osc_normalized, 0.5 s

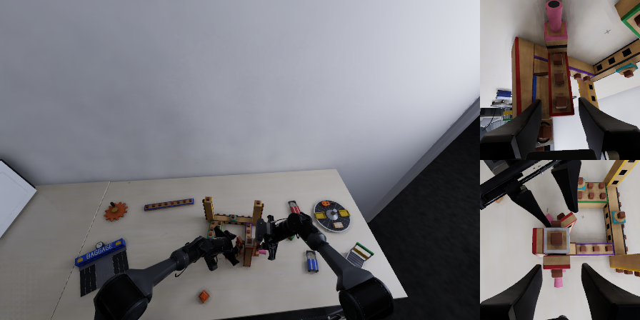R 285 -103 161, 9 50 -86, 99 -10 4, 46. L 295 -9 122, 36 -60 -71, 87 49 3, 46. Camera -40 7 971, 69 -4 -72, -3 -100 2

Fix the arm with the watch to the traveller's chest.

[0.005, 0.021, -0.037, 0.000, 0.000, 0.000, 0.08, 0.015, -0.023, -0.029, 0.003, 0.005, 0.007, 0.09]
